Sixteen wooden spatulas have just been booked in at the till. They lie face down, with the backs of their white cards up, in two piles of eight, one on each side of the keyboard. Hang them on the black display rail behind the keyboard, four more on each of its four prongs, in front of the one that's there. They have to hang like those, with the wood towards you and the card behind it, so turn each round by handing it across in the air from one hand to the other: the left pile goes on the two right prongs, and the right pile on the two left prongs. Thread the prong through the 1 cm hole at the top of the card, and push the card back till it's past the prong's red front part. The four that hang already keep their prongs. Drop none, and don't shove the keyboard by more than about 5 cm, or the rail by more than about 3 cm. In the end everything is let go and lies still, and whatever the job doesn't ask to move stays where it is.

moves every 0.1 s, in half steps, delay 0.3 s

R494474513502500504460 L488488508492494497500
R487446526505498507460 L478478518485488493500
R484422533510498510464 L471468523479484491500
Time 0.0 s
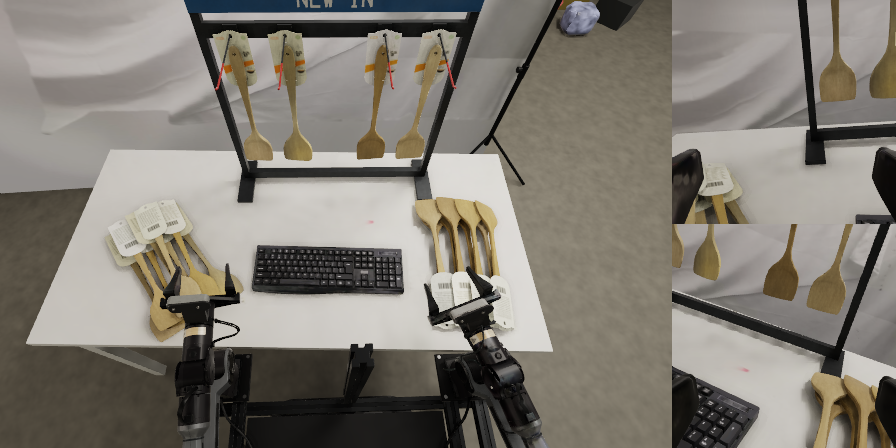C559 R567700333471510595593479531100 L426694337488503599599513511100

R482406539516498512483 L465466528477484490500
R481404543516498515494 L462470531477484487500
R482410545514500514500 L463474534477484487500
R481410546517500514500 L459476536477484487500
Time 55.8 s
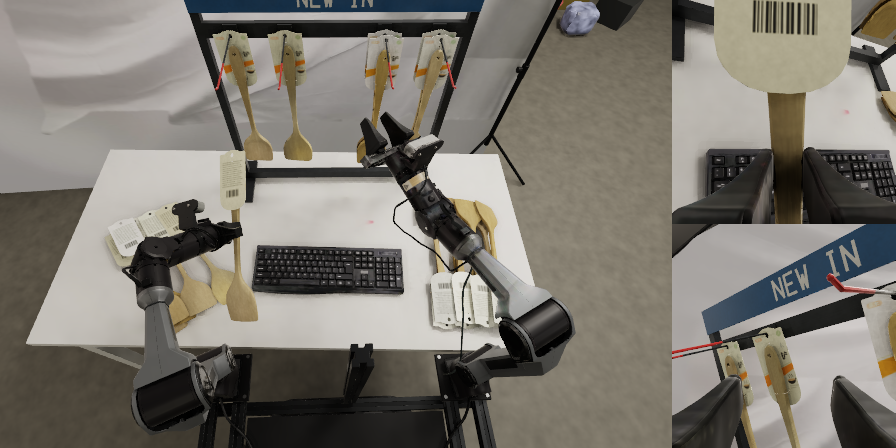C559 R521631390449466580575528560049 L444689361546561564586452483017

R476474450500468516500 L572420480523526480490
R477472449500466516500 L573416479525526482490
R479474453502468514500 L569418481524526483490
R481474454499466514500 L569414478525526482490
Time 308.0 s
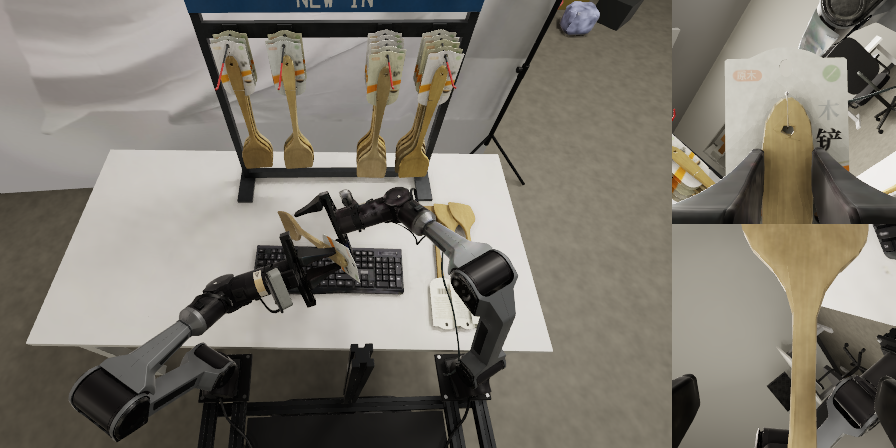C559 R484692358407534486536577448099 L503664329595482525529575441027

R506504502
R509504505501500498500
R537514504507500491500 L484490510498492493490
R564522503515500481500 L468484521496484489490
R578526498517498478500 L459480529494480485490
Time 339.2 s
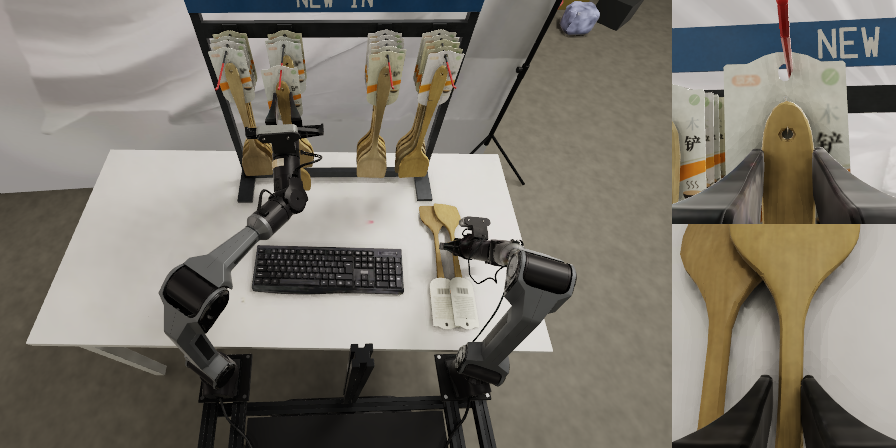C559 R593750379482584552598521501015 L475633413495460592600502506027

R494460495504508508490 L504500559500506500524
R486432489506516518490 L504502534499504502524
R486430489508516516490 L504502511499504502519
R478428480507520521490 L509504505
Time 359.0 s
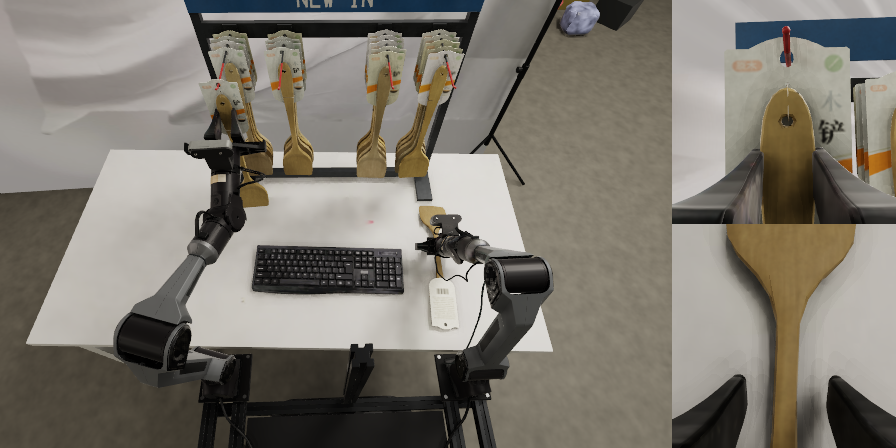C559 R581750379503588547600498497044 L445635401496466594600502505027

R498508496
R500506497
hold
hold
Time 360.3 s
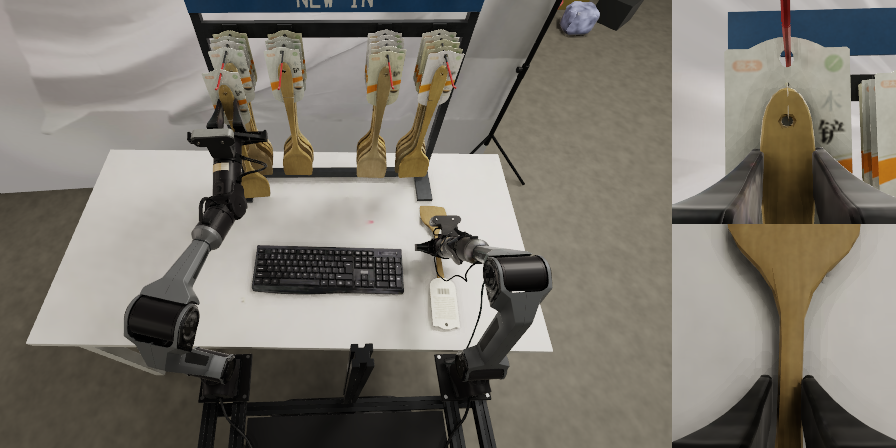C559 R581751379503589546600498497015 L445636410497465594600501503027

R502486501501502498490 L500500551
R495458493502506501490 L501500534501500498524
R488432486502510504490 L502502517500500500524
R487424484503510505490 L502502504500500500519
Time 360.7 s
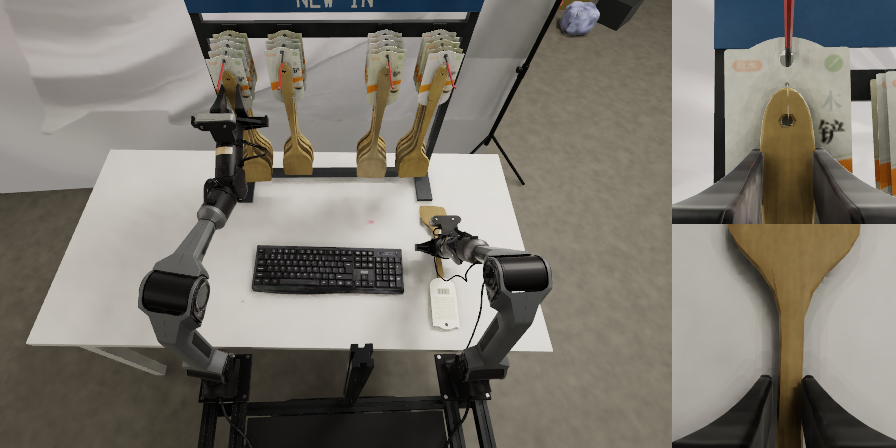C559 R581751379503589546600498497015 L445636421499462593600501501027

R473424479501512511490 L500506503
R463426473499512517490 L500508503
R454424468499510520490 L500508503
R444426468496510525490 L499508482
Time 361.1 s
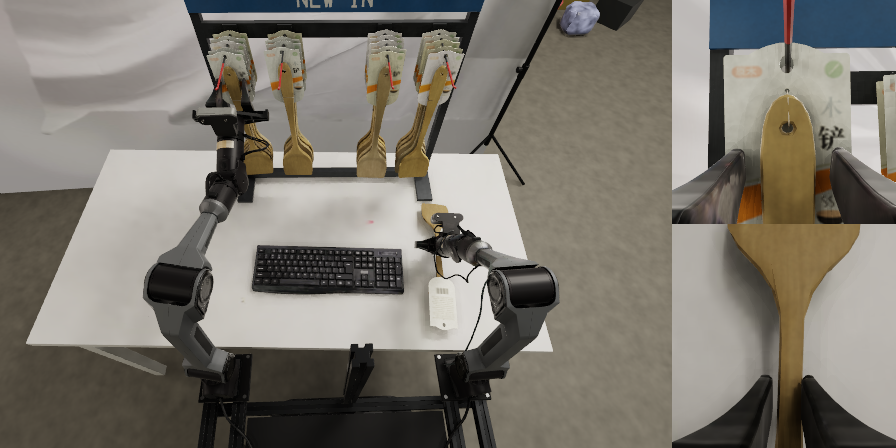C559 R579743376504589546600500492015 L445635424499461592600501501050

R438428469495508529490 L501508460
R435434469495506529490 L500508446
R434440471492502529490 L509500428502502504500
R432444474491500531490 L522498415503506510500
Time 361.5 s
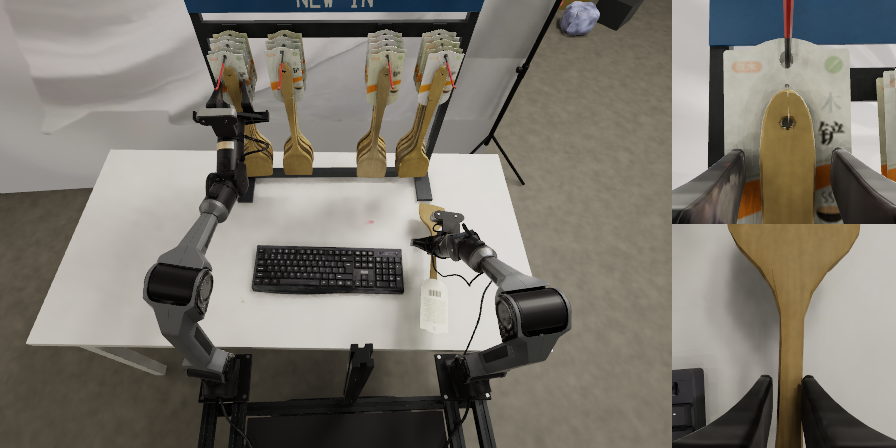C559 R572734370497590543599510486015 L445636424499462593600501501050

R430444475491498531490 L531500410503510512500
R428446481491498531490 L541506410505514519500
R428446484491498531490 L547512412507518523500
R429448487489496530490 L549516416506520525500
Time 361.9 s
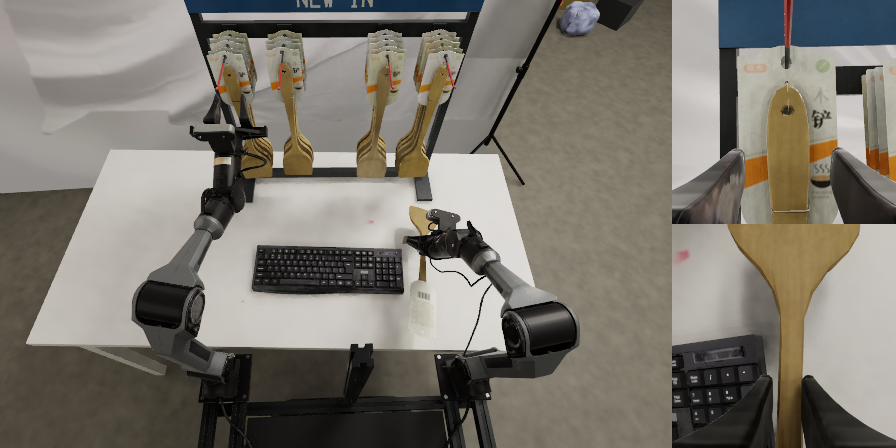C559 R562727365484592537596523483015 L445638413501463593600503500050

R429448490489496530490 L550518415506522525500
R427450493489494530490 L550518415507522523500
R428452494488494531490 L548518413508524522500
R427458498486494530490 L548520413509524520500
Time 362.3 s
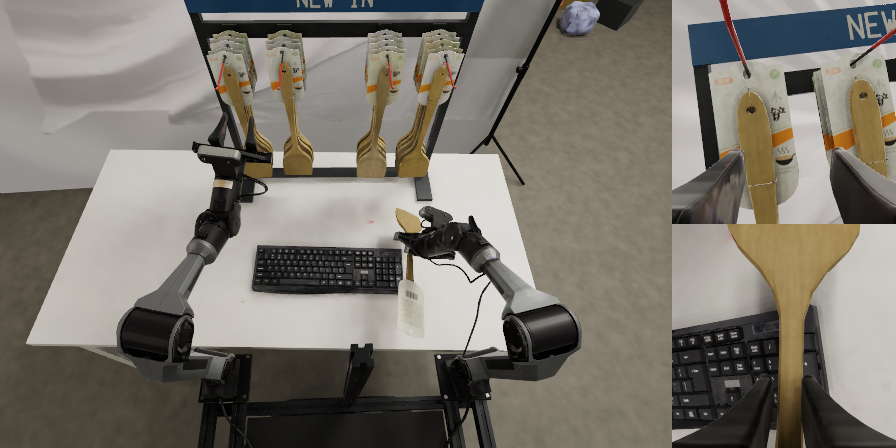C559 R551722362471591530591536481015 L452640400514463592598516492050

R426458500484494530490 L548520411511524519500
R428458501485494529490 L545522411511524519500
R449466500490494523490 L531514438508518512500
R448468502490494523490 L531514438508518512500
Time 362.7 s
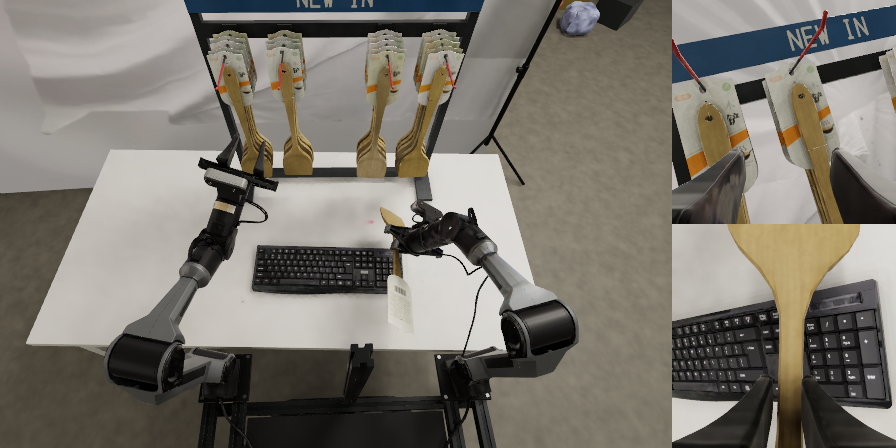C559 R542716361458588524586547479015 L458643388528463589594528482050

R441466504489494524490 L534518432510520513500
R431460506486494527490 L538524420510522516500
R427456506484496530490 L539526416512524517500
R425456504482496532490 L540528414511524519500
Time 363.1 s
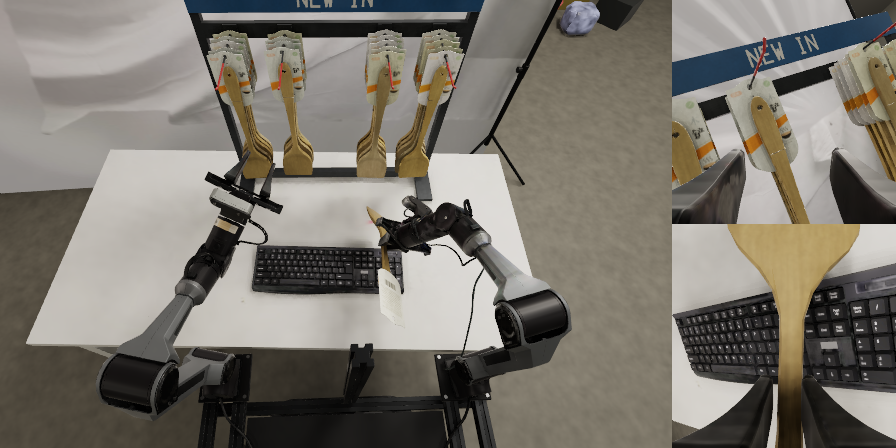C559 R533713362447583516580556476015 L465646376543462582588538472050

R426456503481496531490 L538528417511524519500
R425456501482496529490 L536530416511524519500
R424454499481496531490 L534530415511524519500
R426454500481496531490 L534530415509524517500
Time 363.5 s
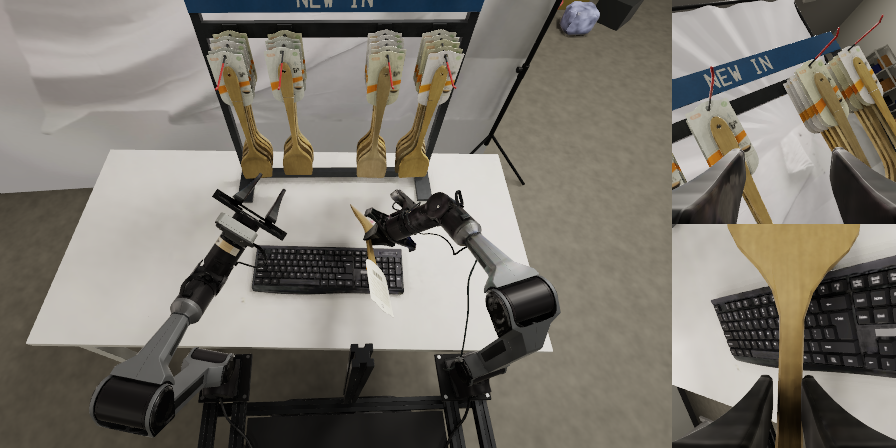C559 R522709363436576508572564472015 L471650363557463574579549464050

R427454496481496531490 L532532415509524517500
R425452491481496531490 L530534414509524517500
R425452489481496531490 L527534412509524517500
R446460490487498523490 L519524438506516512500
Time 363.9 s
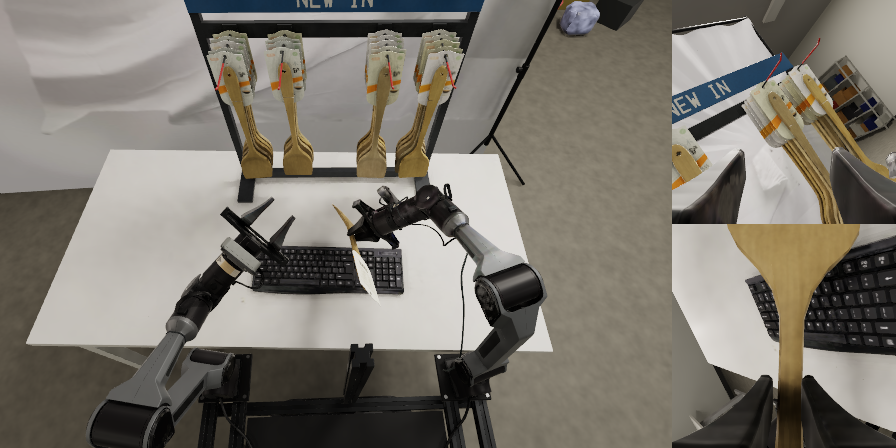C559 R511705364426567500563570465015 L477654350570466563568560457050

R447458486487496523490 L520526439506516512500
R446456485486496524490 L523528436506518512500
R441454484484496526490 L524530432506520512500
R448456485487496523490 L520526442504518511500
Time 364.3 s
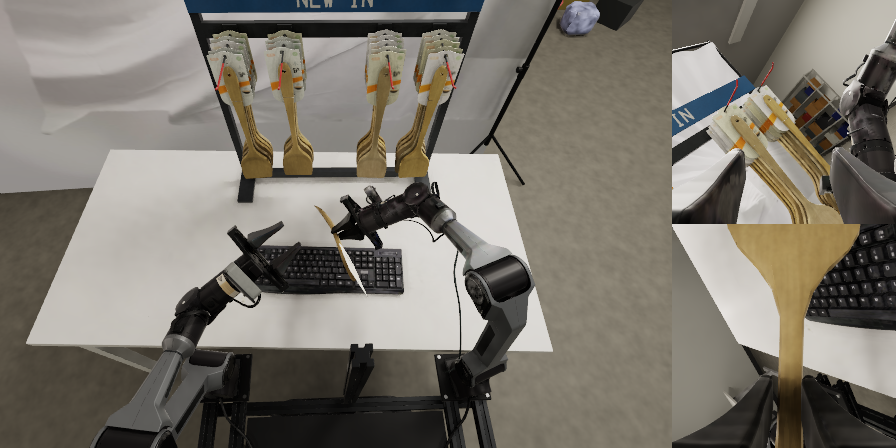C559 R501702363419558494554573458015 L481658338579470553557568454050

R454458484490496523490 L520520459504516508500
R458460485491496521490 L521518473502514507500
R463462486494496521490 L519516482502512507500
R469464488495496519490 L520516485501512506500
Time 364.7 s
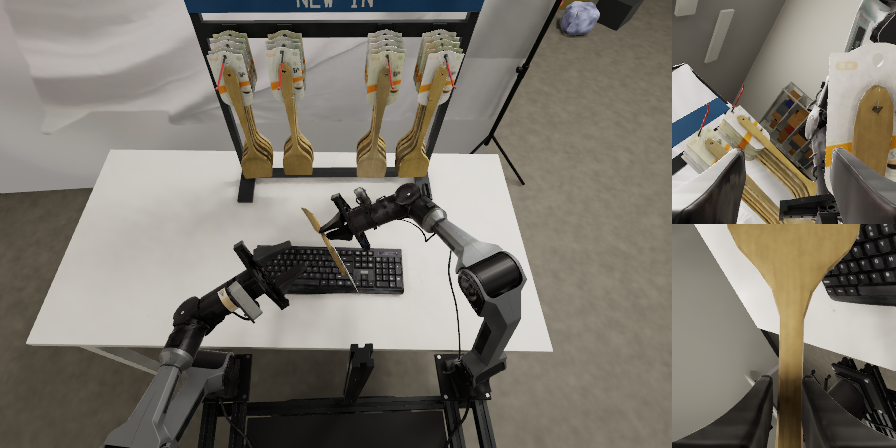C559 R493699361414549490548574453015 L484661328586473543547574453050

R473464489496498518490 L516514490501510506500
R477466490498498516490 L516510490501510506500
R477468490499498514490 L515508491502508504500
R479472491499498514490 L515506491500508503500
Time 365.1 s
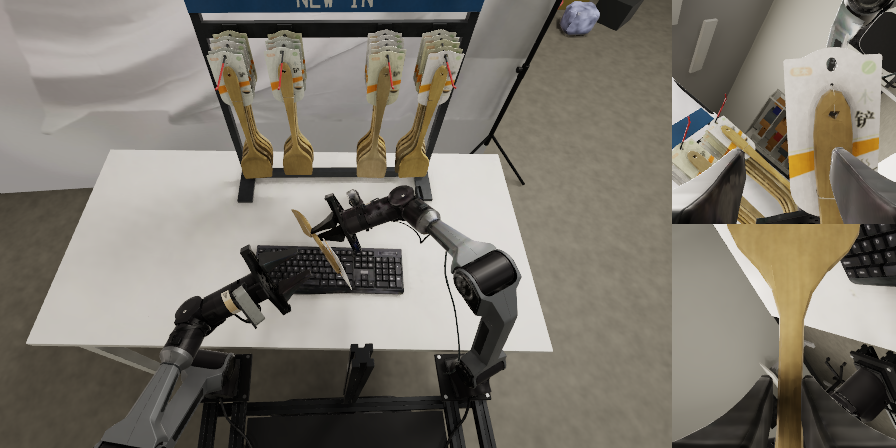C559 R488697360411543488543575449015 L487663326589476538541577452050

R481474492497498513490 L512506492500508503500
R485478496498498512490 L508504496
R490480497501498508490 L505502497
R494480498502498507490 L504500495
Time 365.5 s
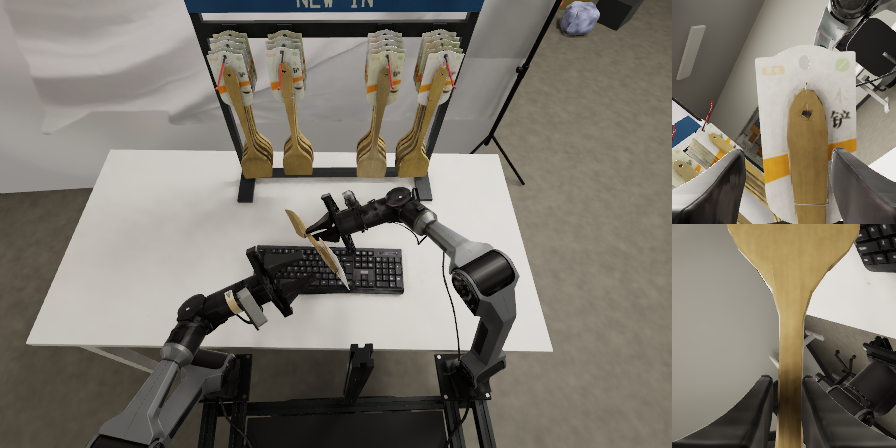C559 R485695358409538487539576448015 L489664324591478534537579451050

R494480498502498507490 L502500497
R496480499502498507490
R496480499502498507490
R497480498501498506490
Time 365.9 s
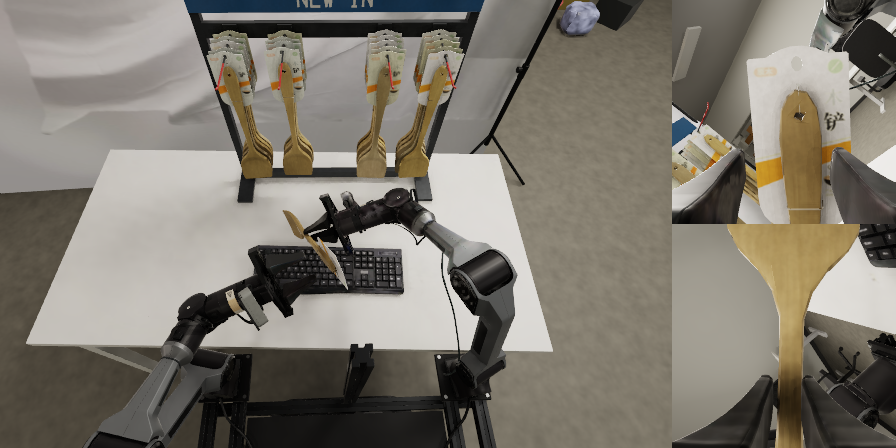C559 R484695358408537487538576447015 L490665324592479533536579450050

R497484498
R500488497
R500494497
R501496498
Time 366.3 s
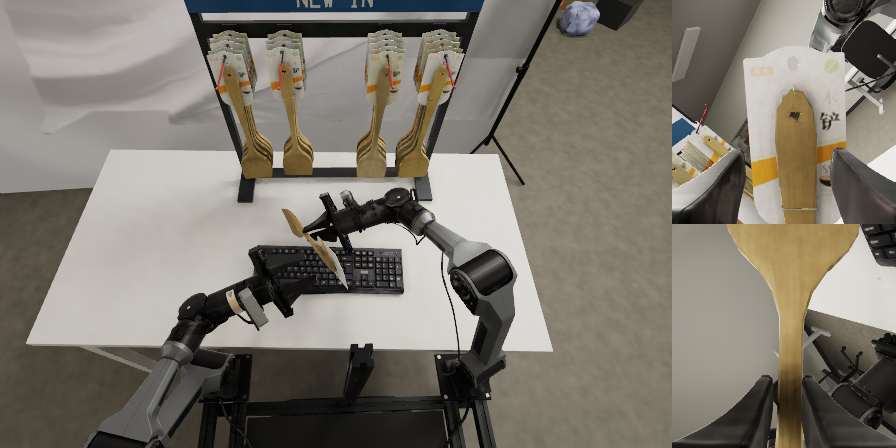C559 R484694358408536487537576447015 L490665324592479532536579450050

hold
hold
hold
hold
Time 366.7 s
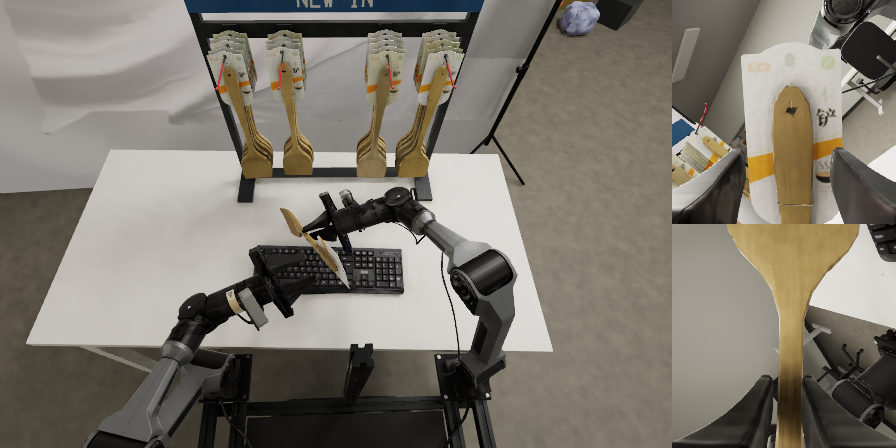C559 R484693358407535486537577448015 L490665324592479532536579450050

L516496502500508497500
L529492502498514496500
L533488503497516495500
L528488507499512494500
L523492510499508494500
L517494511
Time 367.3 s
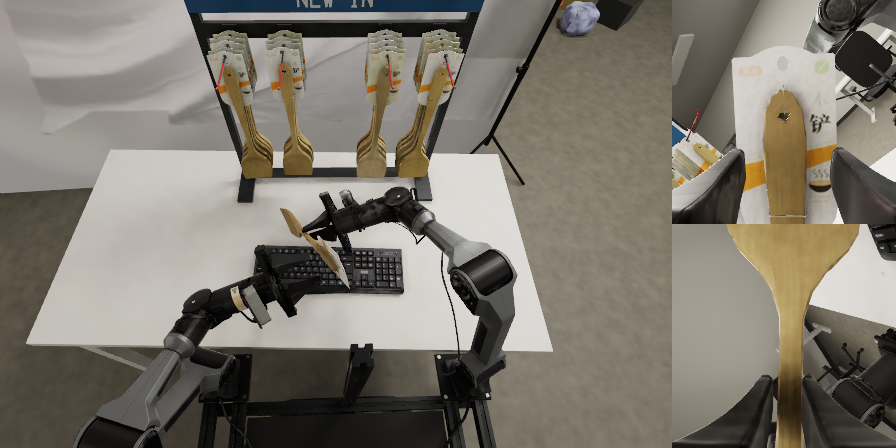C559 R484693358407535486537577447015 L493665324594479527533578447050

L515494510501502498500
L511494509
L513496510501502498500
L513498513
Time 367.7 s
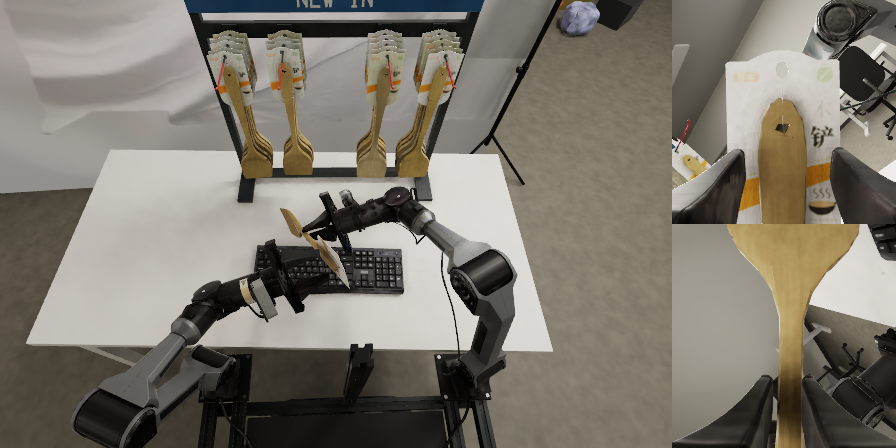C559 R484693358407535486537577447015 L497664325595477522532577445050

L508498509
L503496505
L499496504
L499498504
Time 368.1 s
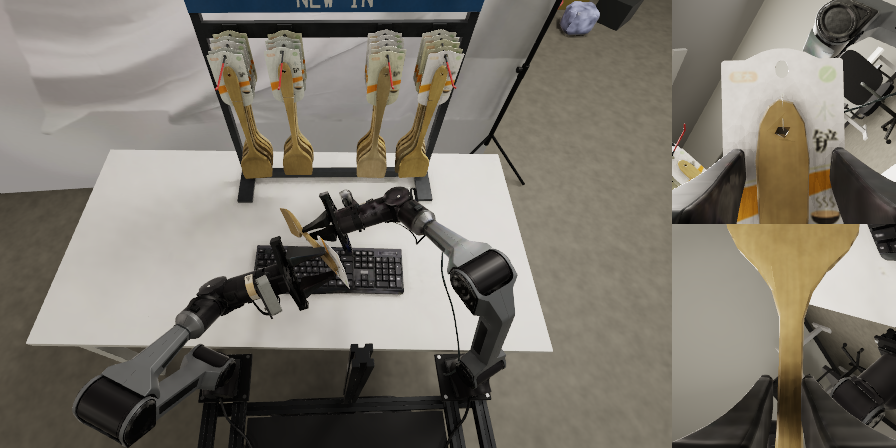C559 R484693358407535486537577447015 L499664326595477520531577444050

L499498504
L499498504498498499460
L499498502500498500460
L499498502500500500465
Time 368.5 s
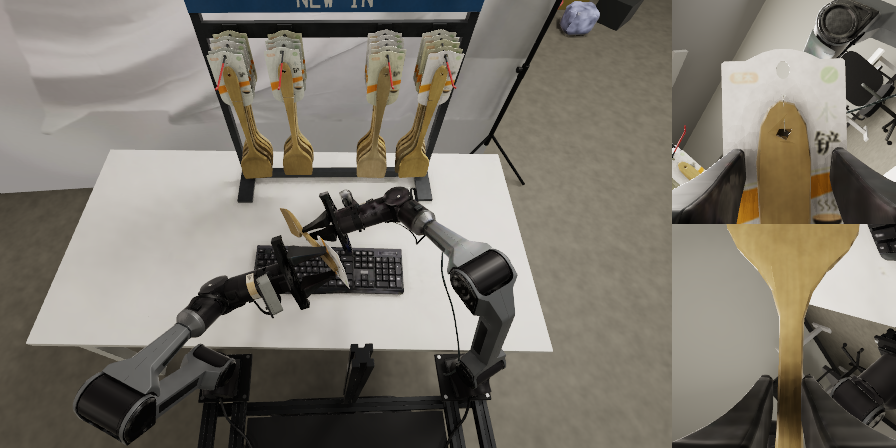C559 R484693358407535486537577447015 L500664326595477520531577445050

L499500502500500500474
L500500503500500500474
L500500500500500500474
hold
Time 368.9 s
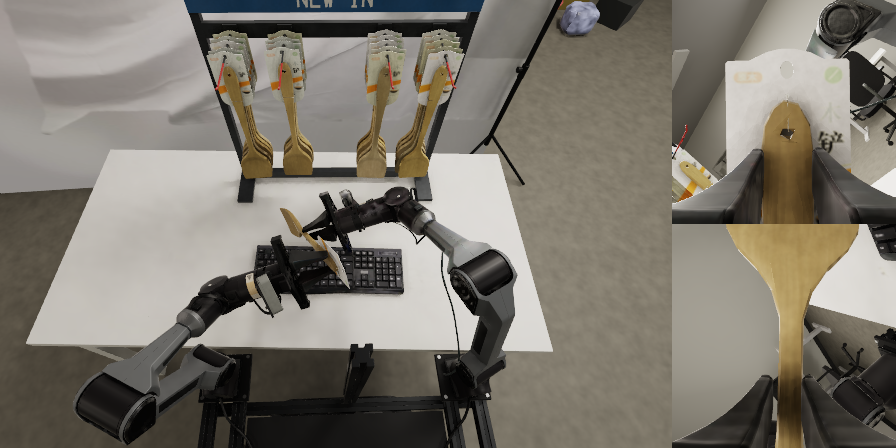C559 R484693358407535486537577447015 L500663326595476520531577445027

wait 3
R498500499500500500540
R500500500500500500540
R500500500500500500540
R500502500500500500540
R500502500500500500540
R500502500500500500529
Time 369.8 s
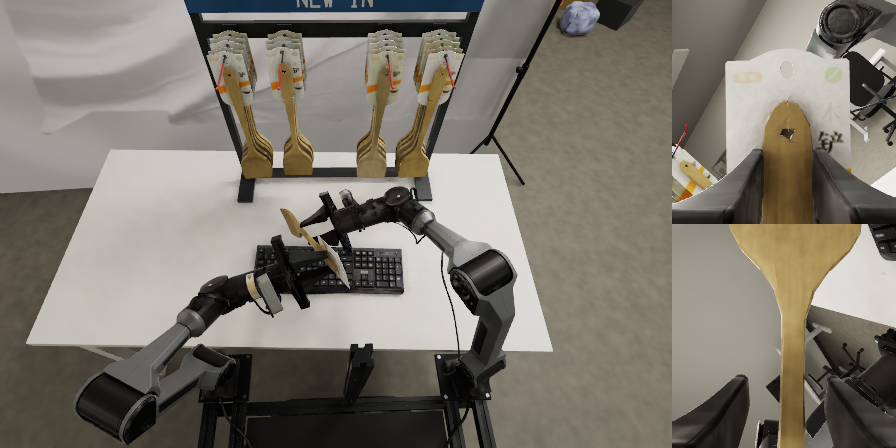C559 R484693358407535486537577447049 L500663326595476520531577444027

R500502500500500500512
hold
hold
hold
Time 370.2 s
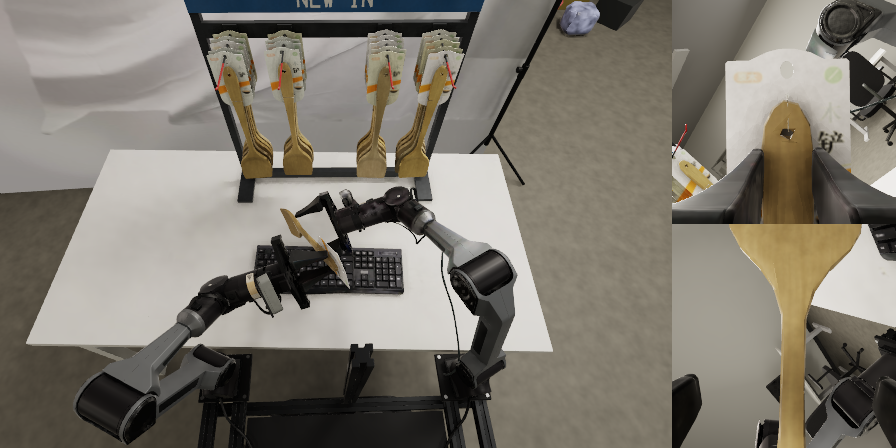C559 R484693358407535486537577447098 L500663326595476520531577444027

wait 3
R526500516503506500500 L487488513496492492490
R552498531504510498500 L474478526494484482490
R555496534504510498500 L473478527492482481490
R565498537505512497500 L473478540491480480490
R571502533505512494500 L474474548490478477490
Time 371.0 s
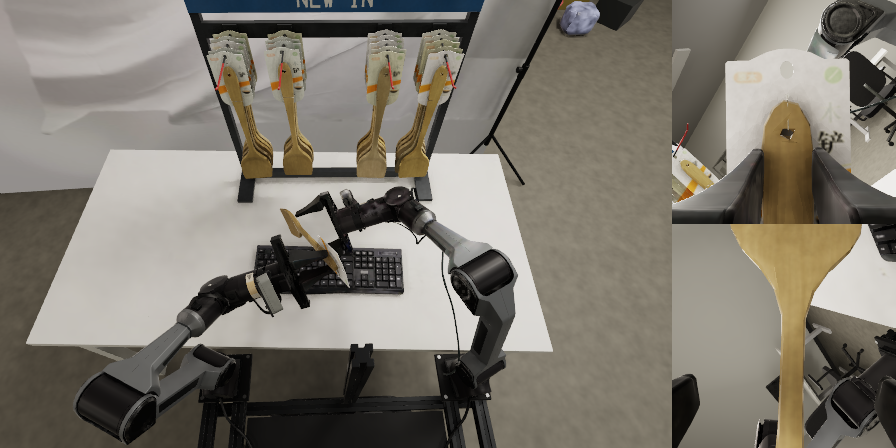C559 R485692359407535487536577448099 L499663327594475522533576444027

R572504529505512494500 L476476550492478478490
R549504519502508494500 L473478563489474476490
R525506507 L473478573487472474490
R511506499 L481484556489478481490
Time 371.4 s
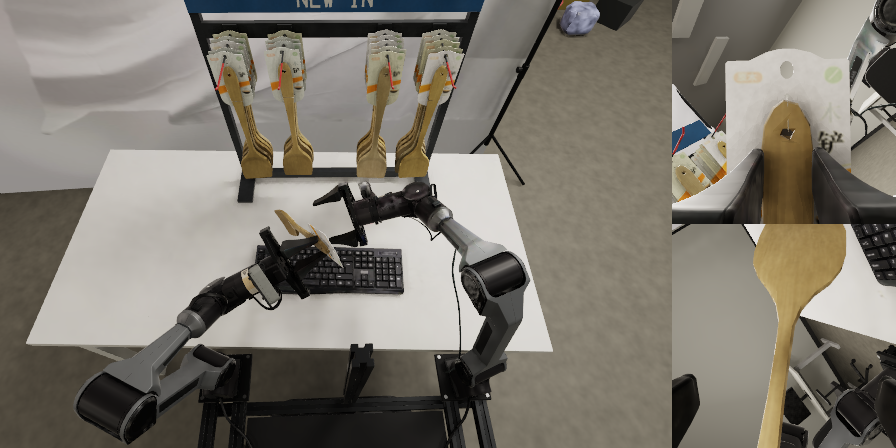C559 R495691365406535495532579447099 L495658334587465534548568445027

R505506497 L480480561491476480490
R505506497 L480476566490474477490
R505506497 L483480553492480481490
R504506498 L485476560492476478490
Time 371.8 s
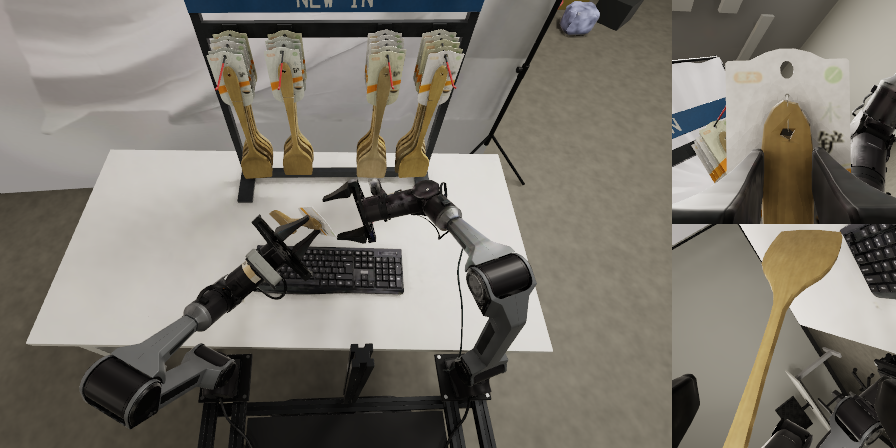C559 R499691367407536498532579447099 L492657344578459548562559448027

R503504500 L488472567492472475490
L490478551495478481490
L487470551493474479490
L490460554493472477490
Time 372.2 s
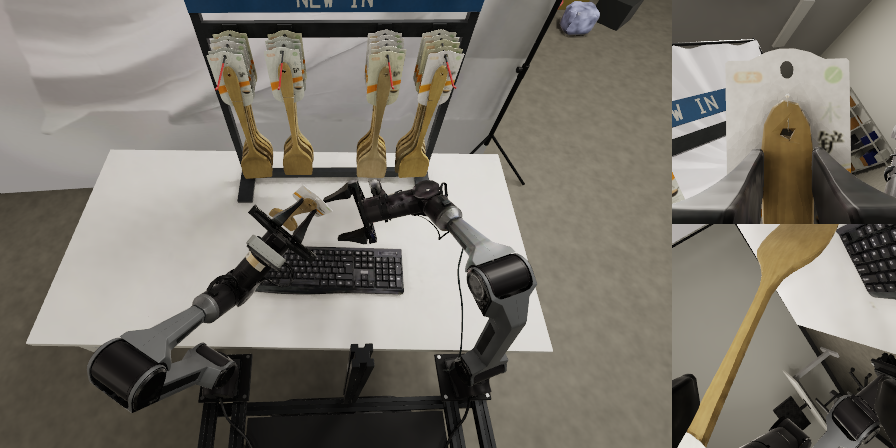C559 R500691367407537497533578447099 L489654355565454561576547455027

L487448561493466474490
L482446565491462473490
L477448561486462473490
L472450557482462475490
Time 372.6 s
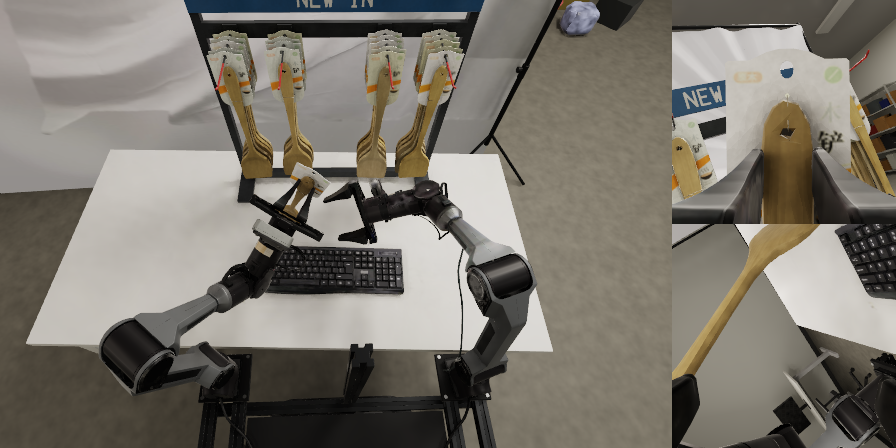C559 R500691367407537497533578447099 L488649365548450572587536466027

L468452556477466474490
L466454555476468476490
L477470535482480483490
L481474531483486486490
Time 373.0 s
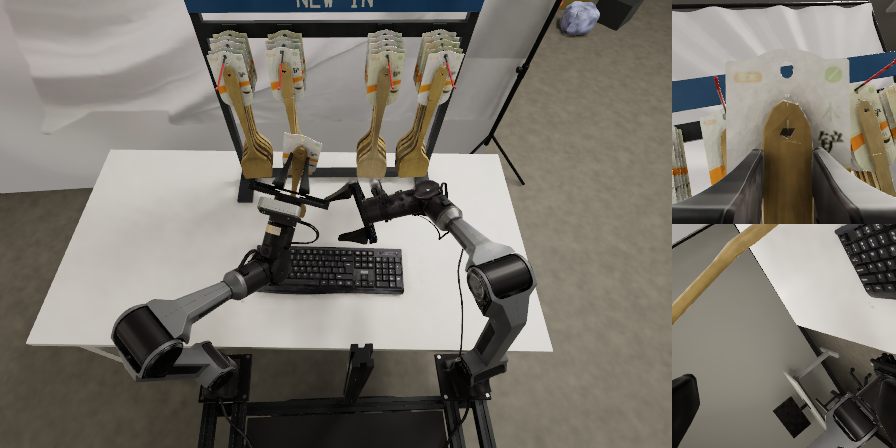C559 R500691367407537497533578447099 L485642375526450583596522483027

L483476528486492486490
L485474529486494486490
L486476524489494488490
L490484523492494494490
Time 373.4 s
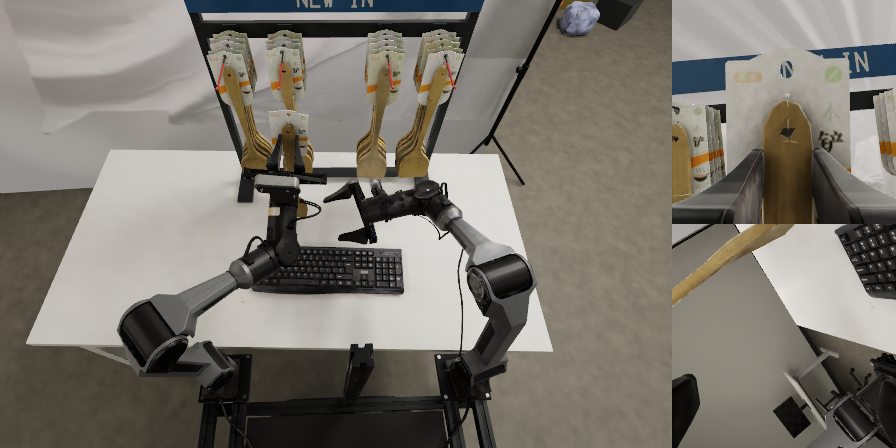C559 R500691367407537497533578447099 L479635384506459591600509497027

L491488521495496496490
L492490519498496499490
L493492515
L494492513
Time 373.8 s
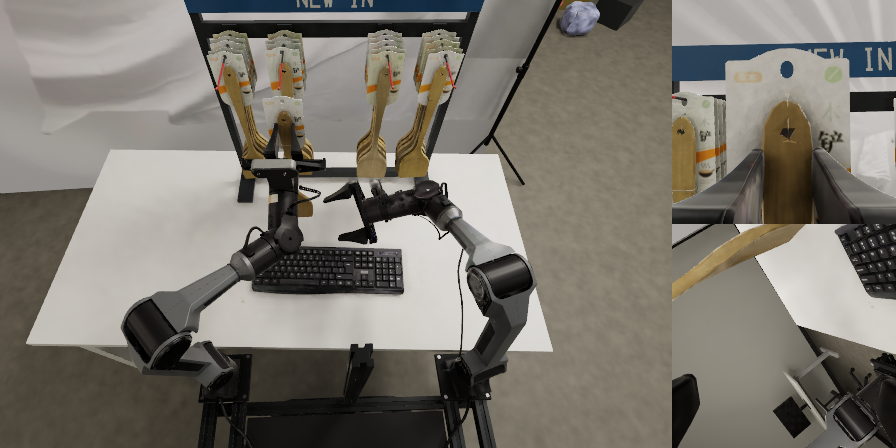C559 R500691367407537497533578447099 L477633388500465594600502501027

L494492513503498500490
L494490513
L494490511503498500490
L496490505
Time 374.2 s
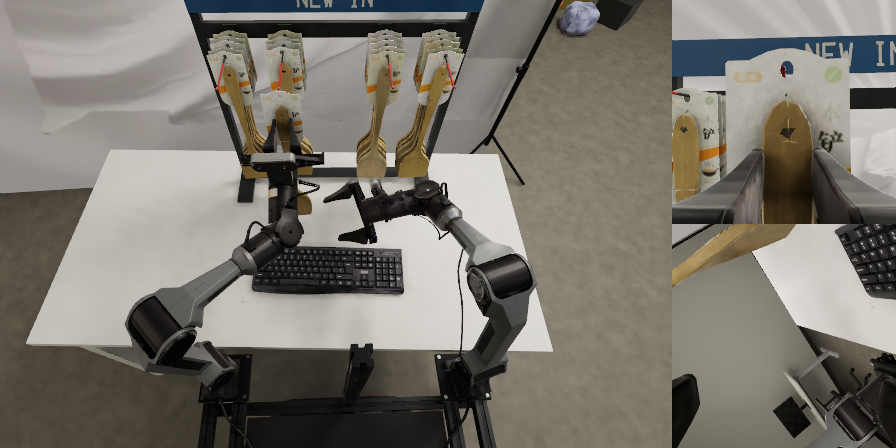C559 R500691367407537497533578447099 L476633391498467594600502503027

L500488500
L500490497
L500490497
L500490497
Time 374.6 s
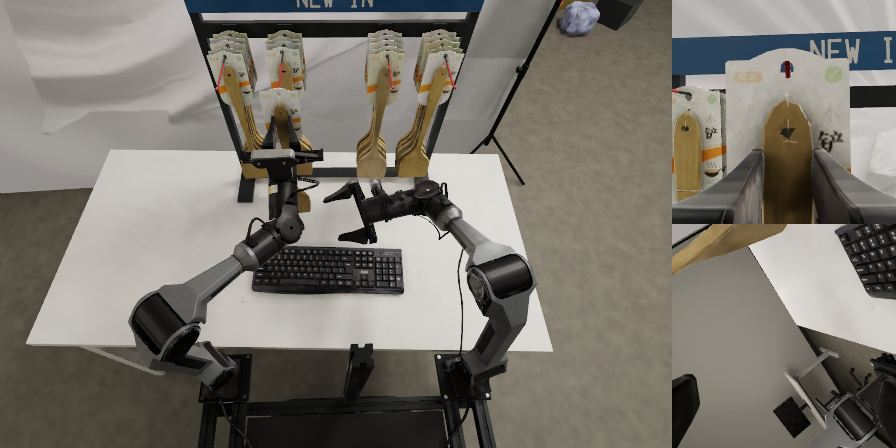C559 R500691367407537497533578447099 L475633393496467594600502505027

L500490497
L500492497
L500492497
L501494498
L498496499
L498496499
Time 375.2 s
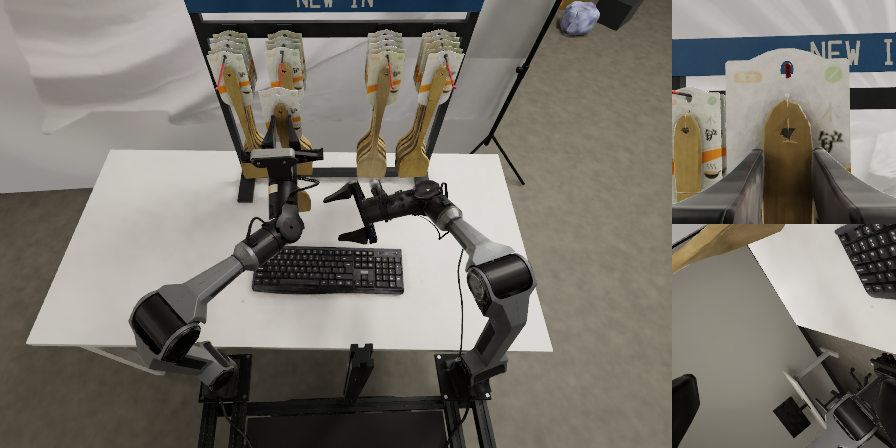C559 R500691367407537497533578447099 L475633393496467594600502505027

hold
hold
hold
L500500503
